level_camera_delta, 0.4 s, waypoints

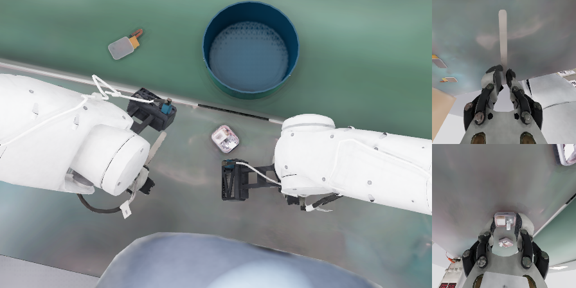R 131 967 131, 0 100 0, -1 0 100, 44. L -136 876 120, 2 100 0, 85 -2 -52, 7. Camera 983, 0 98 20, 100 0 0

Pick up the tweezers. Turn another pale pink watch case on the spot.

R500500500500532501495 L499485501500534496493
